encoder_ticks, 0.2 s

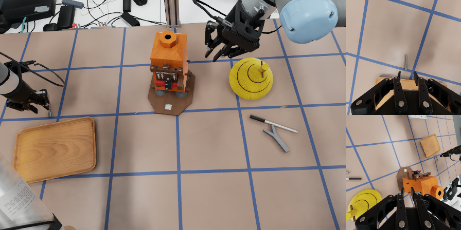R joints 90 -76 89 -106 -64 -162, 598 -118 276, 1 44 -90, 31 85 42, 25. L joints -62 -134 -69 -245 -89 -168, 560 513 69, 0 0 -100, 26 -97 1, 42. Camera 166 -19 798, 42 4 -91, -3 -100 -5
3076,1180,3060,845,1317,208,25,1338,522,1262,-740,1032,136,42

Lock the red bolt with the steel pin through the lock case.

3076,1180,3060,845,1317,208,24,1341,509,1245,-711,1032,139,26
